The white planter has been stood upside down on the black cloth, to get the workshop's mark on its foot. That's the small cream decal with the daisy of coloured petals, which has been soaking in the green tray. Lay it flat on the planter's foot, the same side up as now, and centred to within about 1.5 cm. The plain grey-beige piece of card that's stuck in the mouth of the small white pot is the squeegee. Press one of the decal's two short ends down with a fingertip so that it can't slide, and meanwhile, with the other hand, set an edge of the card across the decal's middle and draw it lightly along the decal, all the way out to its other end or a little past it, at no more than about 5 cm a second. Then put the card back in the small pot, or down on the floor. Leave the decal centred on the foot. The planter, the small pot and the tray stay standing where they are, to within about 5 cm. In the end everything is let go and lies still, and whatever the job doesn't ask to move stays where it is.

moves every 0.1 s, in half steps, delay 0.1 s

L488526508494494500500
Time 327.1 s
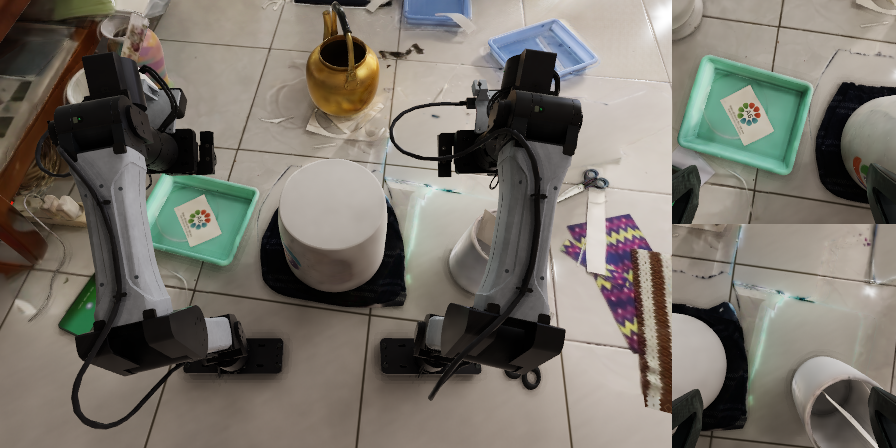C563 R557640353502588547600496503098 L432638351499588547600500502098

L477552513490486498500
L468572521487480498500
L461576522487476498500
L457576521486474499500
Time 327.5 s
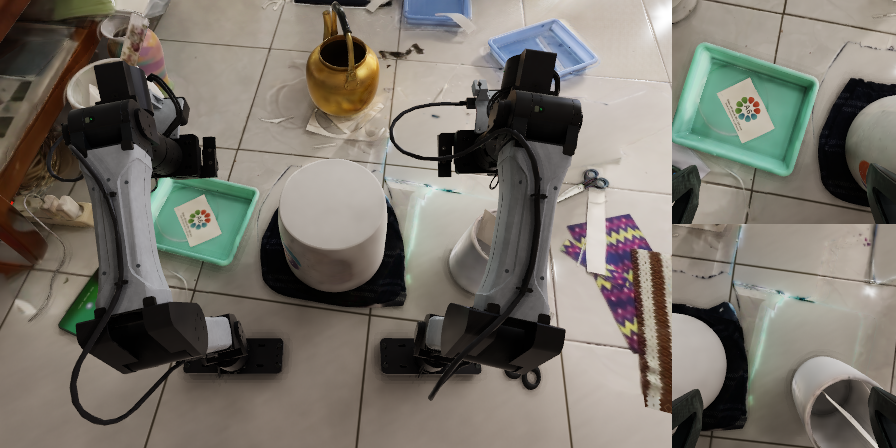C563 R557640353502588547600496503098 L430646353498591542600499507098

L468550513492480500500
L470550514492480500500
L465556518492480500500
L459574521487476498500
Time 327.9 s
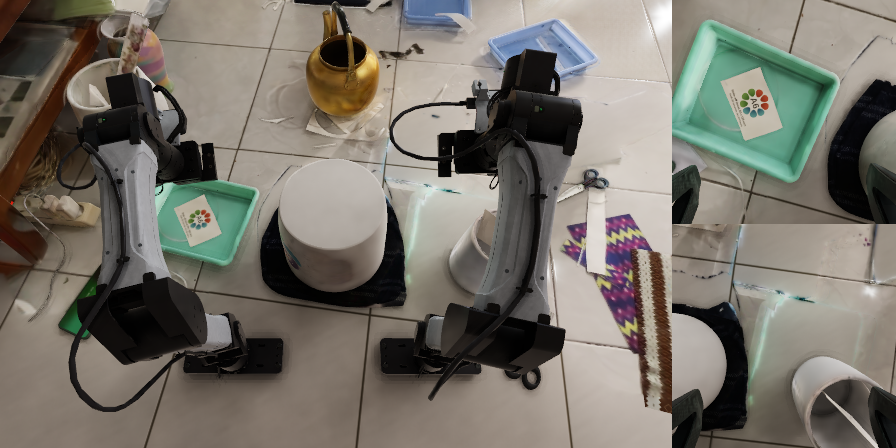C563 R557640353502588547600496503098 L426656356495593536599499516098

L468556513489482499500
L471556510490482498500
L470558514494482500500
L468574515490480498500
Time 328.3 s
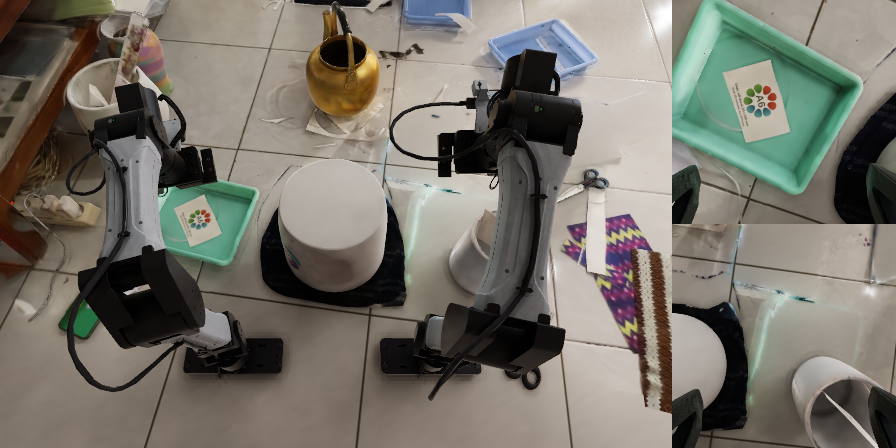C563 R557640353502588547600496503098 L422666358493595529597499524098

L470584511489480497500
L470584511489478497500
L473578509489480497500
L473578509489480497500
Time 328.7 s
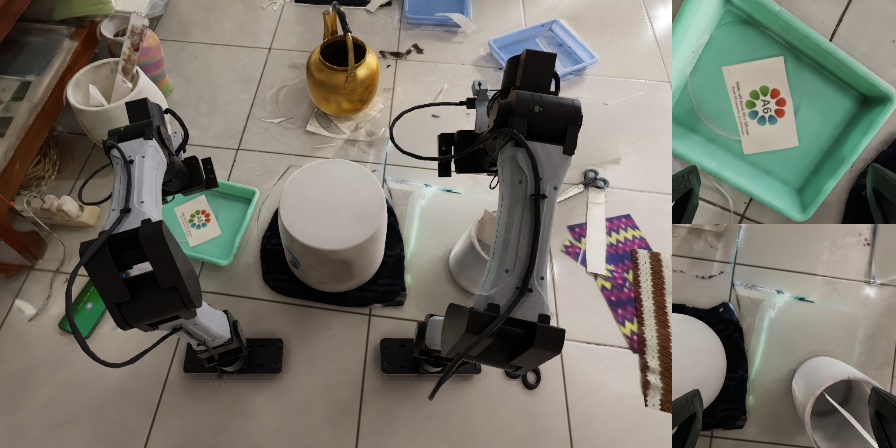C563 R557640353502588547600496503098 L418680361493597523594499533098

L475572509492482497500
L477562507493484498500
L480552505494486500500
L483534505497488500500
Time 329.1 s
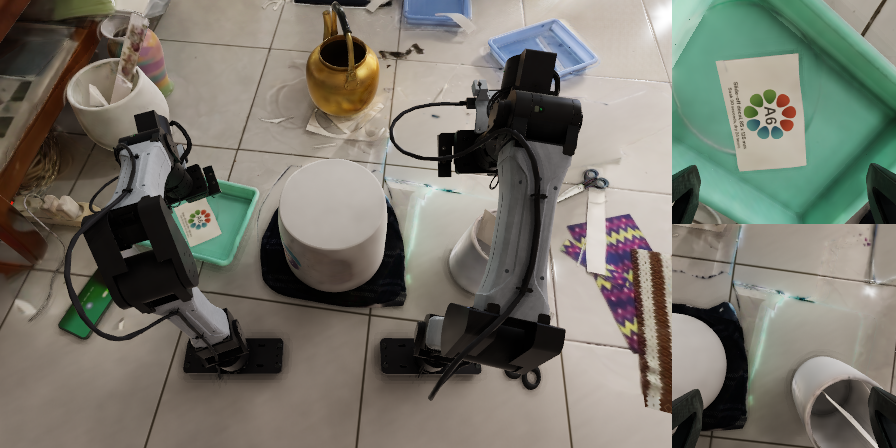C563 R557640353502588547600496503098 L416691362493598517592499540098

L483528502497490500500
L484526503497490500500
L484528503497492500500
L486526502497492500500
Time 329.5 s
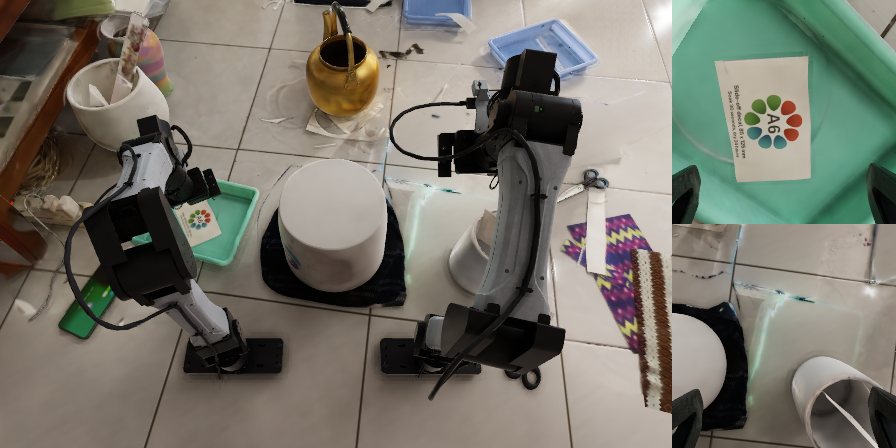C563 R557640353502588547600496503098 L415695363493599515590500543098

L486524502497492500500
L487522504499492501500
L487522504499492501500
L487520501499494501500
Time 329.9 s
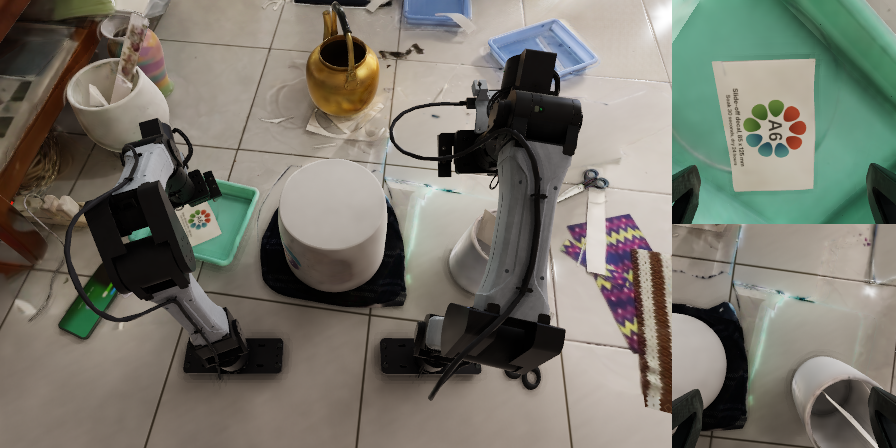C563 R557640353502588547600496503098 L414698363493599514589500545098

L487514501
L490510501
L490508501
L490506501
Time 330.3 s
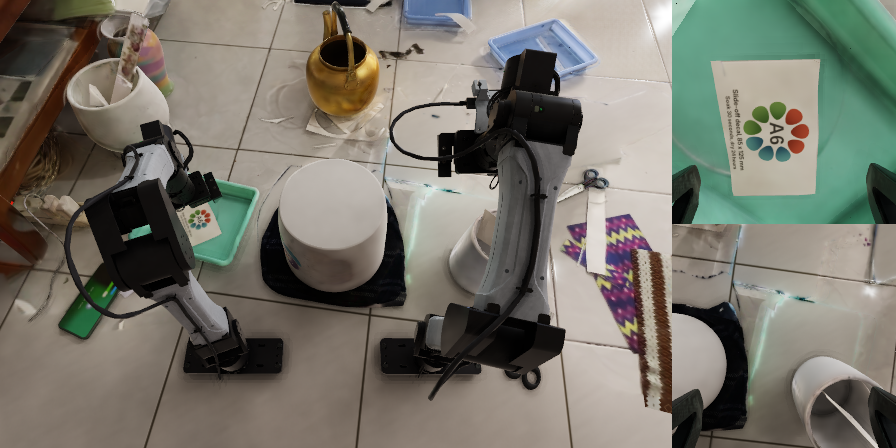C563 R557640353502588547600496503098 L414700363493599513589500545098

L490506501
L490506501
L493506501
L496504501
hold
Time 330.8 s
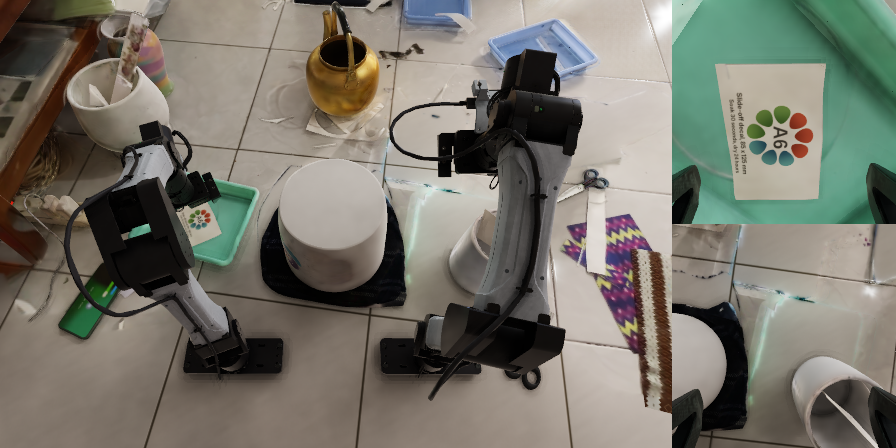C563 R557640353502588547600496503098 L413701364493599513589500547098

hold
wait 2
L499504499
L499508499
L497514497499498499500
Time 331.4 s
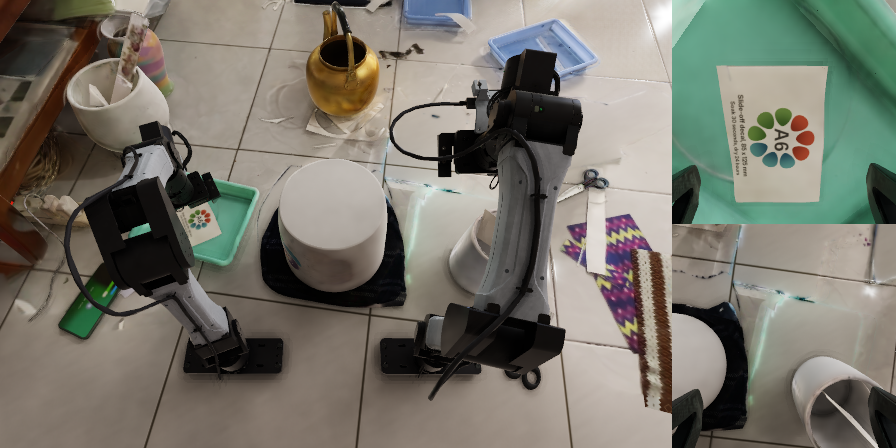C563 R557640353502588547600496503098 L412701364492599513588501547098

L499516496
L499514496
L499514496
L497514497
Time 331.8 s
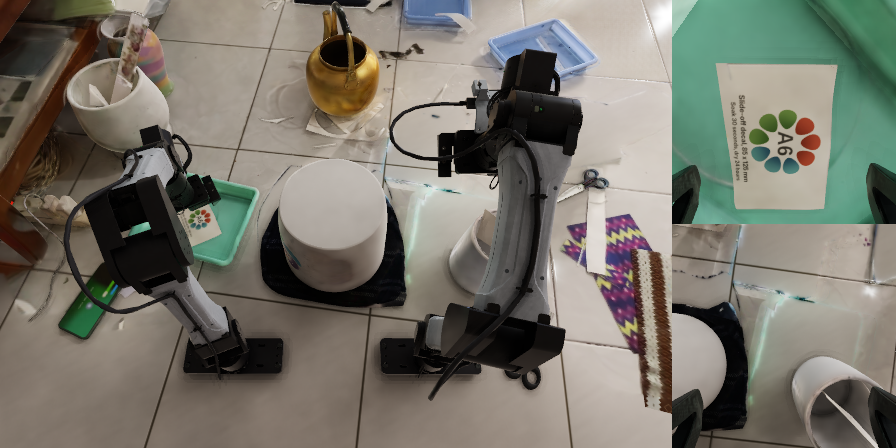C563 R557640353502588547600496503098 L412703363492599513588501548098

L499514496
L502516496
L500516497
L500514497
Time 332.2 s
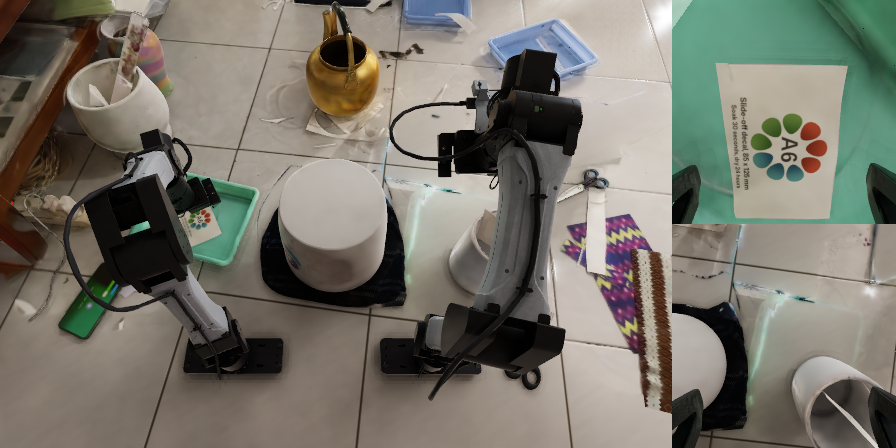C563 R557640353502588547600496503098 L411706363492599513587501549098

L500514497
L500514497
L501514499
L503516497
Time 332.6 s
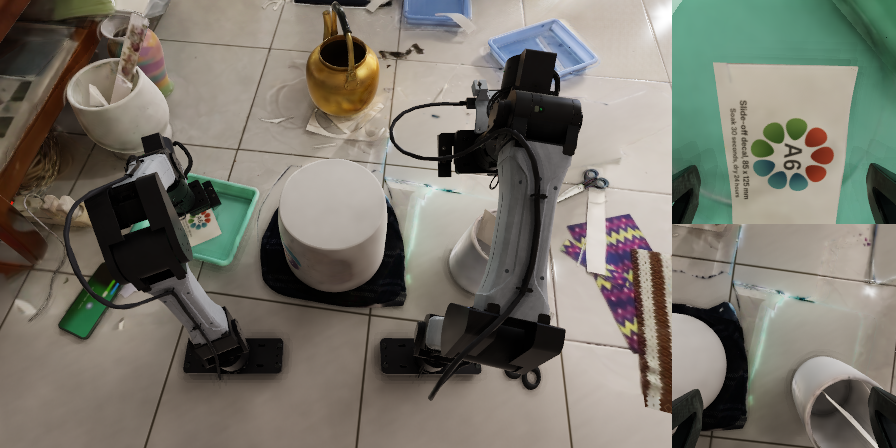C563 R557640353502588547600496503098 L411708363492599513587501549098

L503516500
L503512497
L503512497
L503510500
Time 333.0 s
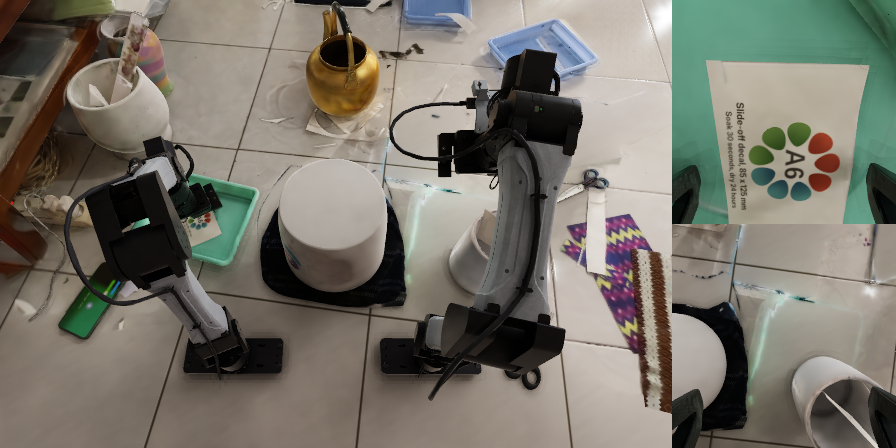C563 R557640353502588547600496503098 L411711362492599513587501549098

L503512500
L503514500
L504514499
L504512499
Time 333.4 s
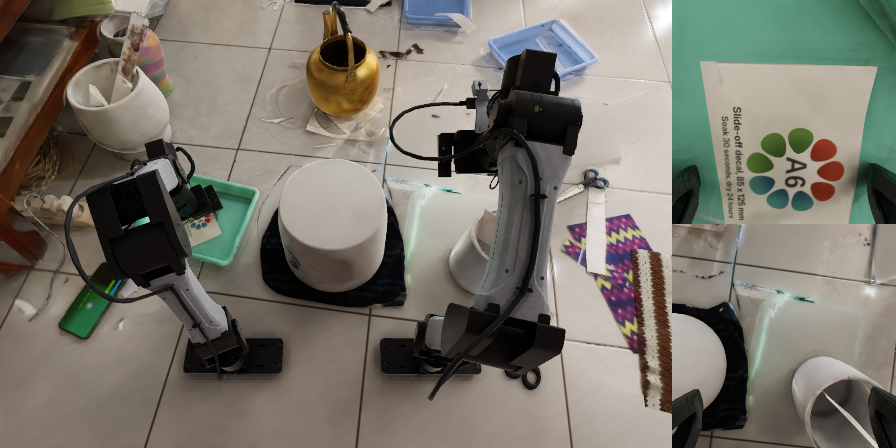C563 R557640353502588547600496503098 L410712363492599513587501549098

L504514496
L500500500500500500500
L500500500
hold
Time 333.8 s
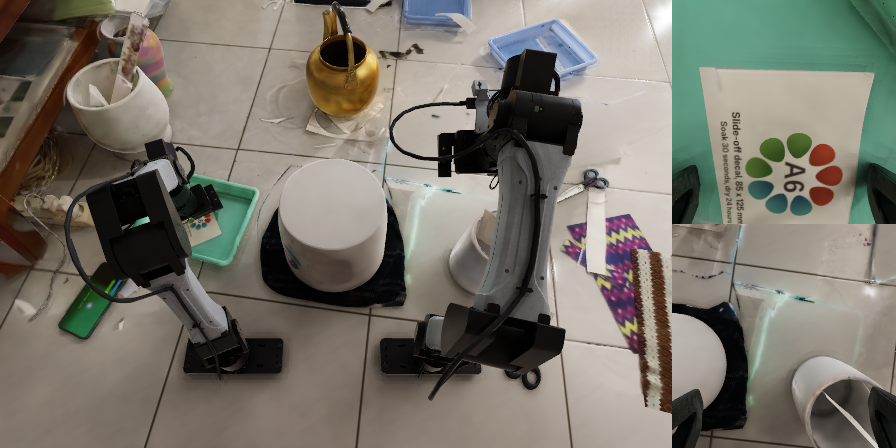C563 R557640353502588547600496503098 L410712363492599514587500549098

hold
L500500500500500500495
L500500500500500500495
L500500500500500500494
L500500500500500500494
L500500500500500500494
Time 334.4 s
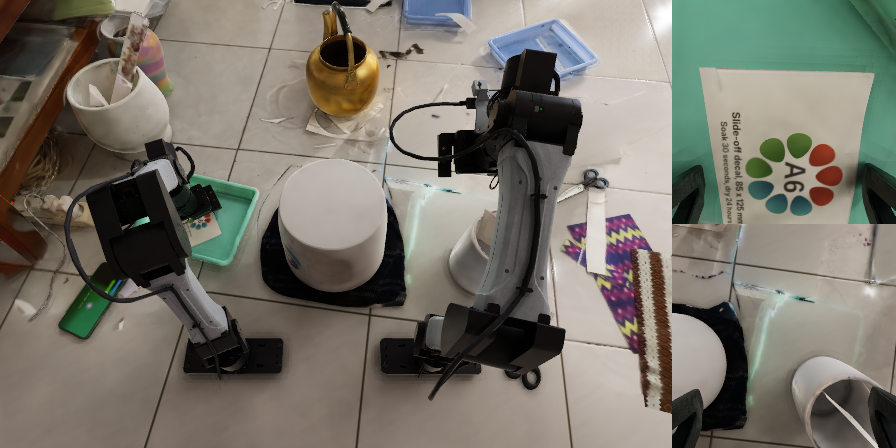C563 R557640353502588547600496503098 L410712363492599514587500549091

L500500500500500500494
L500500500500500500494
L500500500500500500494
L500500500500500500494
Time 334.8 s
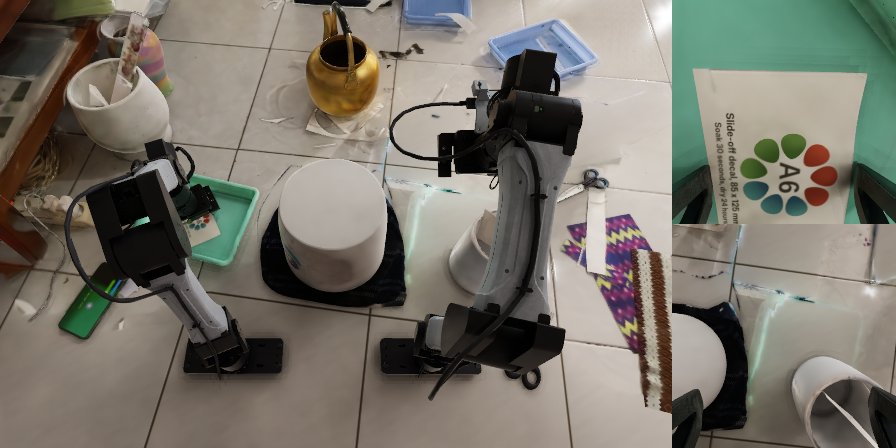C563 R557640353502588547600496503098 L410712363492599514587500549082

L500500500500502500494
L500500500500500500494
L500500500500500500494
L500500500500500500495
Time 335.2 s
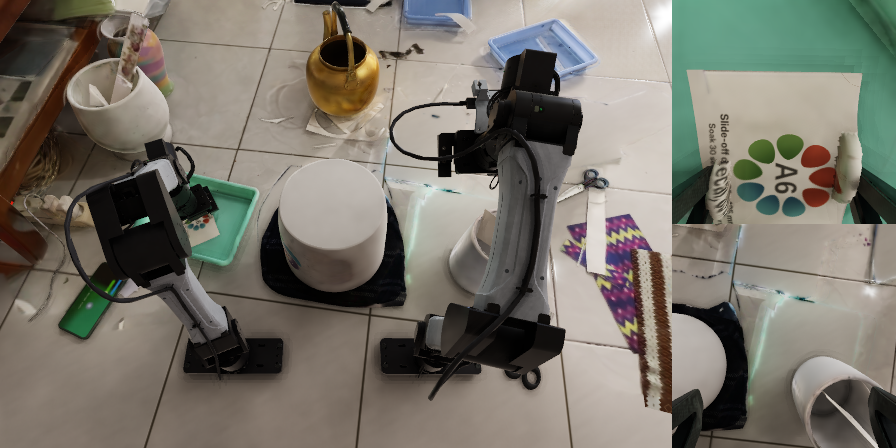C563 R557640353502588547600496503098 L410712363492599514587500549077

L500500500500502500495
L500500500500502500507
hold
hold
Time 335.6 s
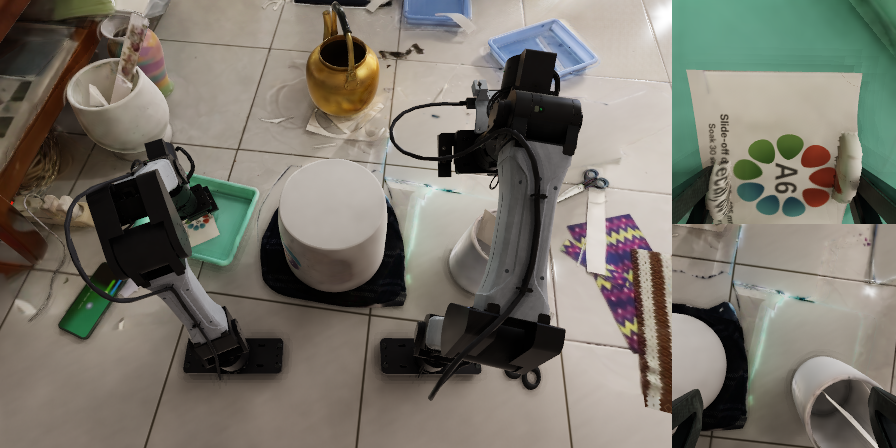C563 R557640353502588547600496503098 L410712363492599514587500549077

hold
L500482500
L500464500
L506432500500506500500
L508400512507512502500
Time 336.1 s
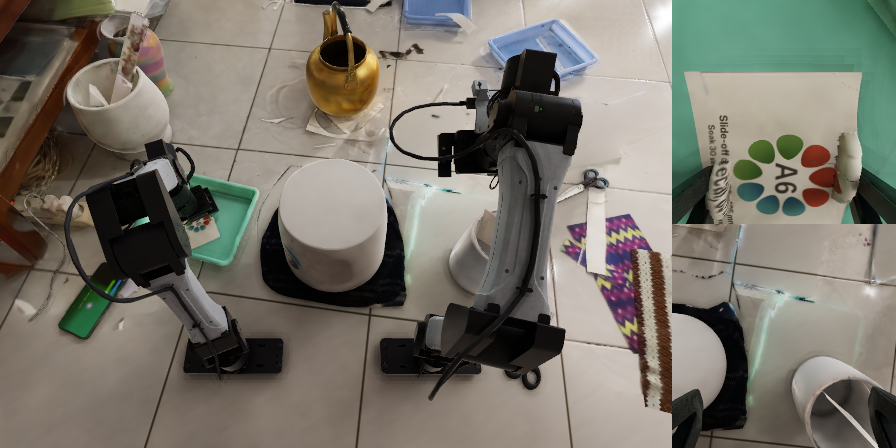C563 R557640353502588547600496503098 L411712361494599510587501549077

L520364522515528505500
L536344524519542507500
L550338522521554505500
L564338520518564502500
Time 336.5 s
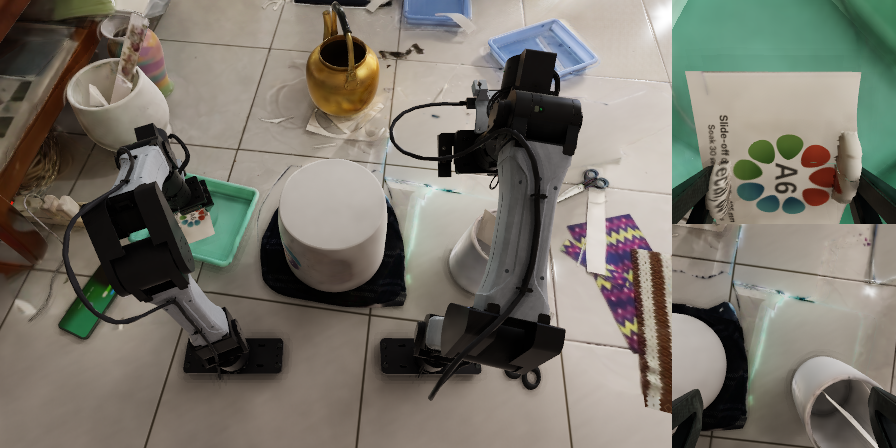C563 R557640353502588547600496503098 L414696358495600508592502540077

L574344516517568501500
L580348514518572499500
R510508491501492499460 L597362506520576498500
R521516481501484499460 L610374500520578498500
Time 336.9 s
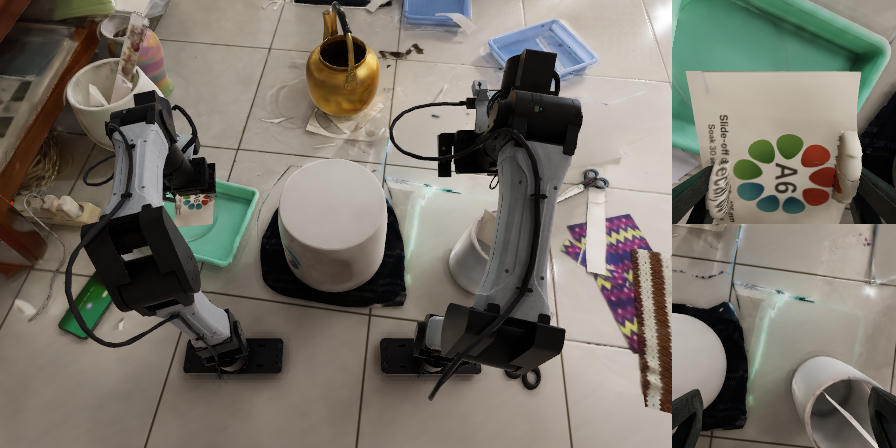C563 R557640353502588547600496503088 L424675357499599510600500509077

R533524470506470497460 L628388492519580497500
R536522465511458498477 L635396488517582495500
R535522461513448496489 L638408483517580495500
R532524463514442498500 L638418480517578492500
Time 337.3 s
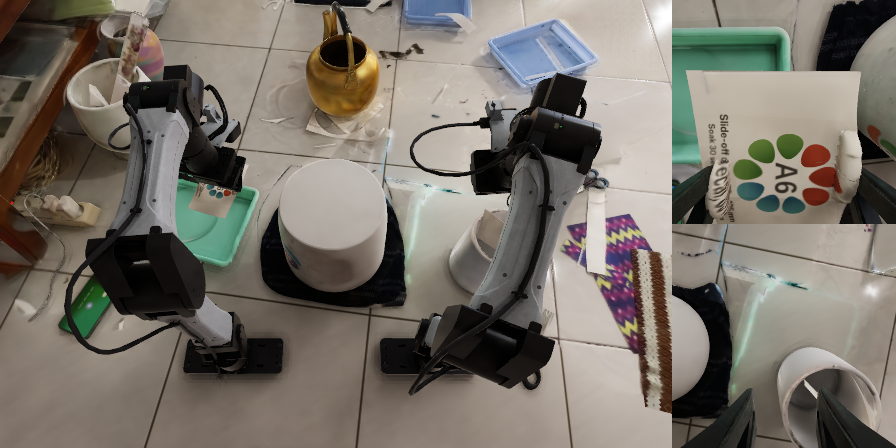C563 R565646347498589545599496511037 L442661355505599511595499468077

R531524466516438497500 L639438474515574492500
R530526465516438497500 L637452473513572491500
R529526466517436495500 L638468467510570491500
R531530469516436497500 L638474467508568490500
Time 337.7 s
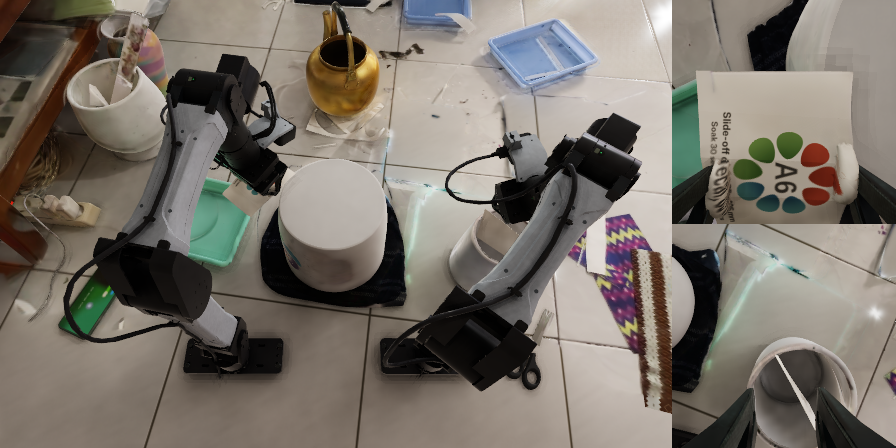C563 R574651340489588546594495533037 L463655352511599512575499434077

R534532469517436498500 L636480469506568492500
R535532471519438497500 L635486470505566490500
R531526477519444494500 L618488472503558492500
R525520480519450494500 L605486475505552490500
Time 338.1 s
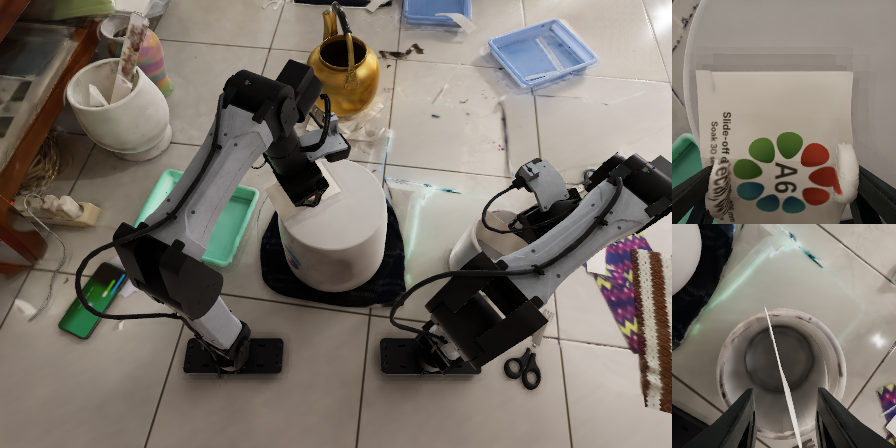C563 R581658334477587545583493555037 L483655348516599507548499412077

R512510489516464497500 L569482484505534490500
R503502500511478498500 L540480488505520490500
R497496506510488499500 L523478495505510490500
R494494505507494502500 L520478495505508490500
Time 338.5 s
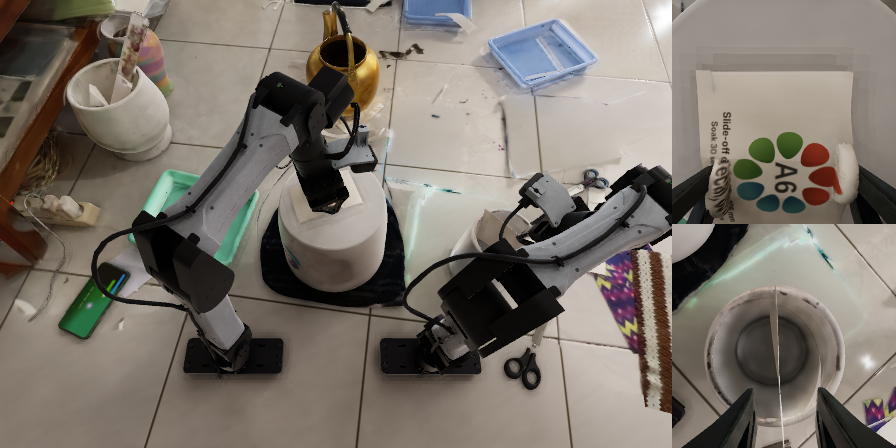C563 R584660331472586544572489568037 L491656346517598505534499406077

R494494505507498505500 L520478495505508490500
R494494505507500505500 L520478495503508492500
R497496506506500503500 L517482495502506493500
L510490496500504494500
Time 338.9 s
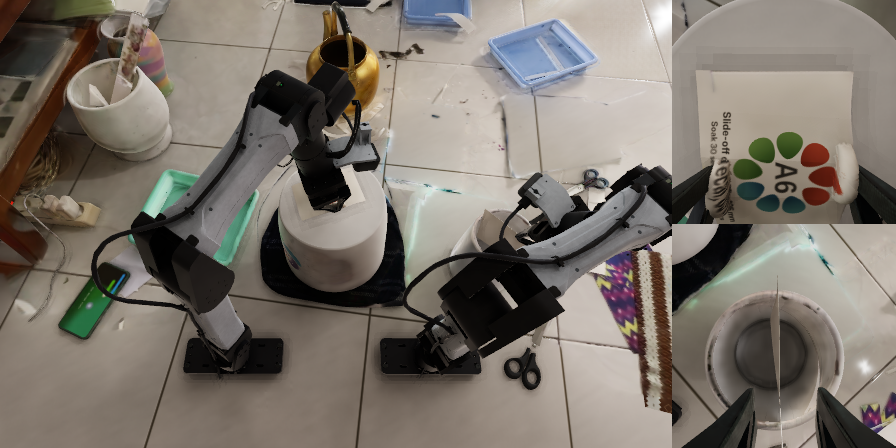C563 R583660332471584545571487569037 L492653346520598506531500405077

L503498494
hold
hold
hold
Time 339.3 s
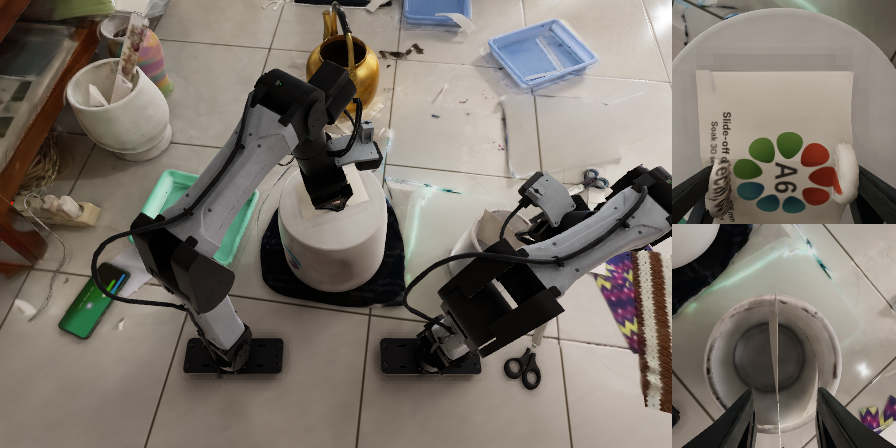C563 R583659332471584546571487569037 L493653346522597506530499405077

hold
R497510500496502504500 L499508499498498504500
R494518503490502507500 L500516497497498508500
R491528505487502509500 L503528497498498513500
R490534507485502511500 L500536500496496517500
R487536509485502508487 L496540501496494514500
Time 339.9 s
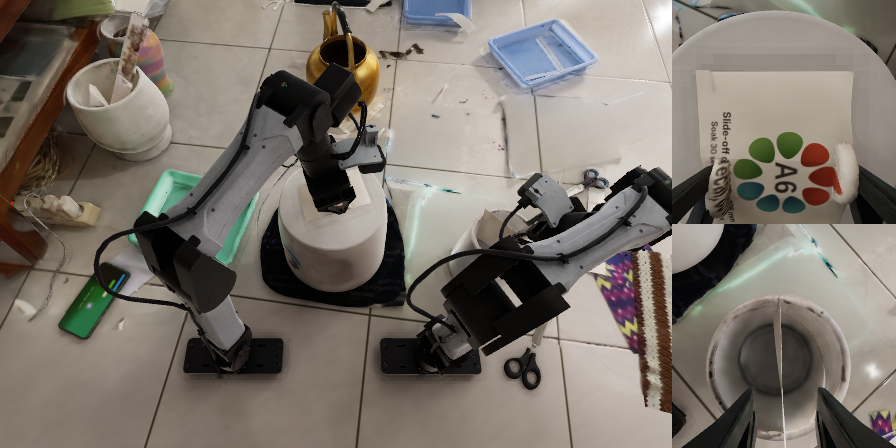C563 R582662332467583544572492569037 L495654345520598505528499404077

R490534509487500504487 L493540504497492511500
R494524508490502501494 L491532505498492510500
R495522507493502498500 L493524504500494508500
R495520507494502497500 L493522504500494506500
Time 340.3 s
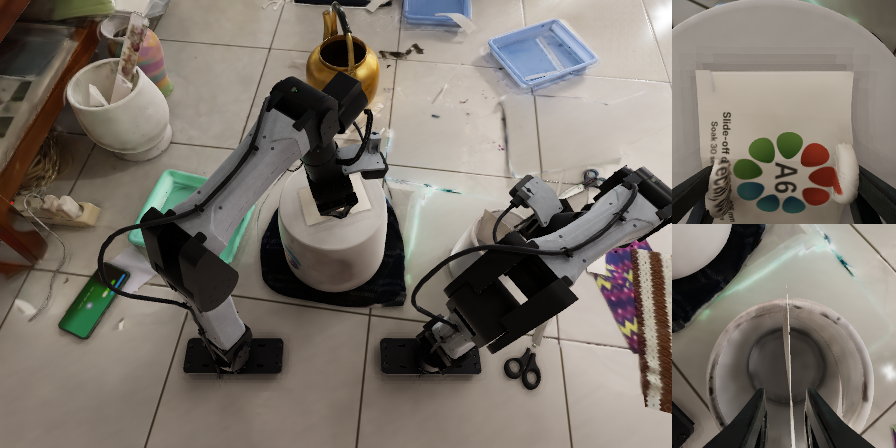C563 R580666334463584540572498569024 L495657345517599503528498404077

R494520505 L493524504500494506500
R496514504 L491520502500494506500
R497512506 L491516502500494506500
R495512507 L491512502500494506500
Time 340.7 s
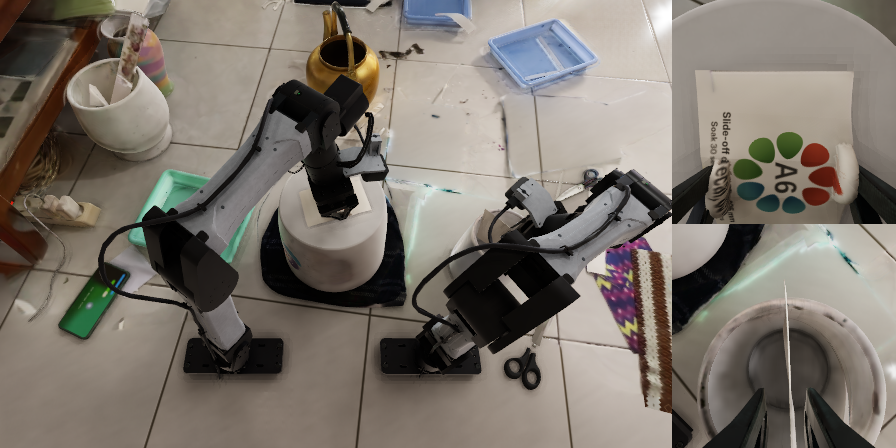C563 R579670335463584540573500569024 L495659345516599503528498404077

R494510505 L493512504501494504500
R496504504 L493512504501494504500
R499500501497500494500 L491512502500494506500
R501498501499498493476 L493508501501494504522
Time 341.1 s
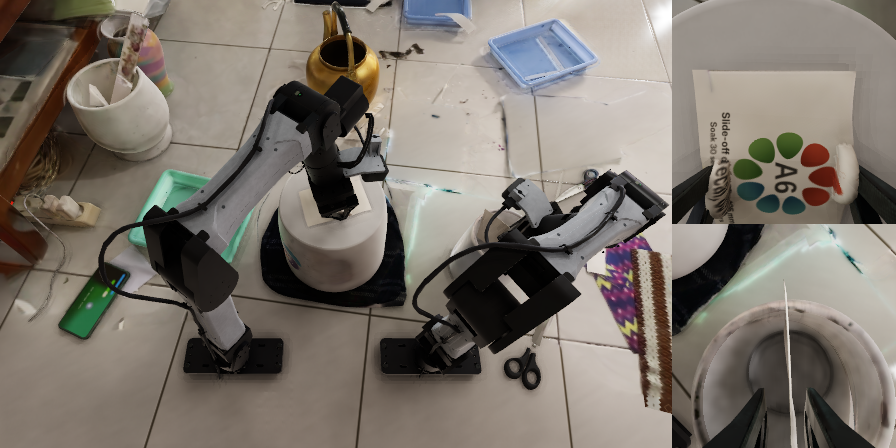C563 R579672335462584539573501568024 L495659345515599503529499404077

R501498501499498493476 L496504501500496503522
R500498500499498493494 L497502500500498500511
hold
hold
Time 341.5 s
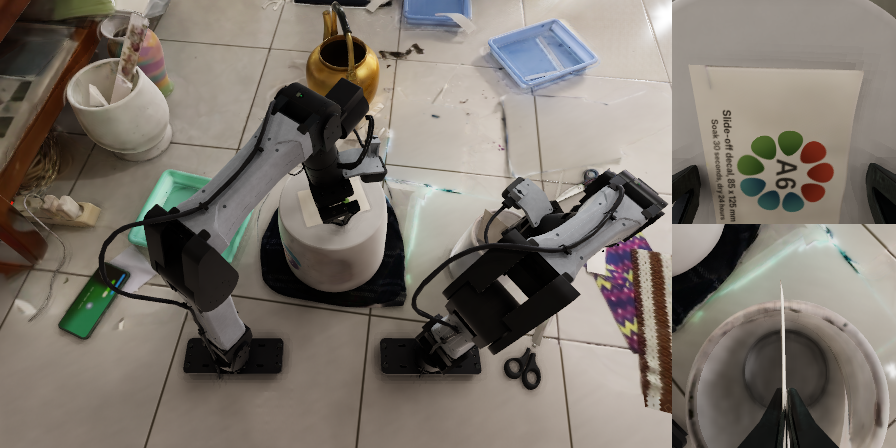C563 R579671336464585539573499569003 L494660345514599503531499405098

hold
hold
hold
hold
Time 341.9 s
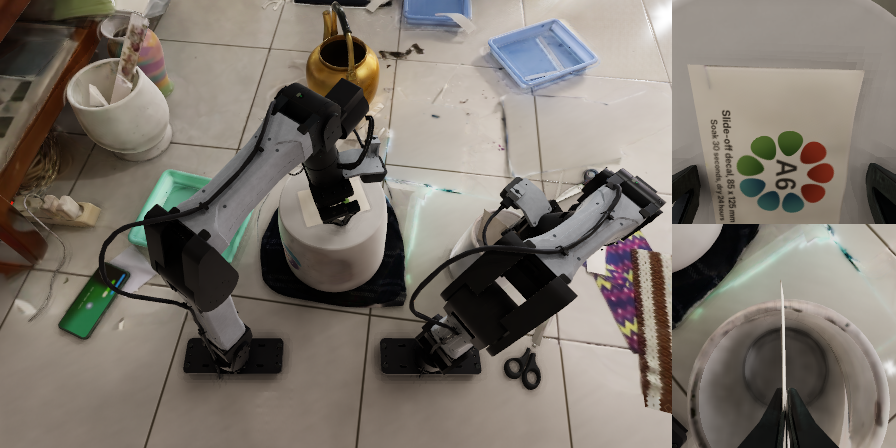C563 R579671336465585539572498569003 L494661345514599503531499405098

hold
R500480500504500499497 L500486500502502496500
R501460501507500496497 L500472503503502492500
R504428504513500491497 L500456503505502485500
R508404509520500487497 L501438504508504479500
R502396514530504486497 L491432502510504472500
R494398517534506490497 L485436498513506467500
